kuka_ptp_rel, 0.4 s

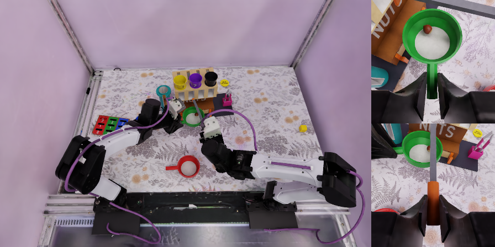R joints 69 69 38 -2 50 16, 227 -61 174, 91 23 -34, 30 -94 17, 18. L joints -30 85 43 9 25 15, 318 57 124, 46 -74 -49, -84 -54 1, 16. Camera -180 15 967, 50 2 -86, 0 -100 -2

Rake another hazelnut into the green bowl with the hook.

R: PTP_REL {A1 -0.98, A2 1.99, A3 1.73, A4 0.21, A5 -0.66, A6 -0.08}
R: GRIP(0.0)
L: PTP_REL {A1 5.16, A2 -9.04, A3 -7.29, A4 -4.36, A5 3.44, A6 2.97}
L: GRIP(0.0)
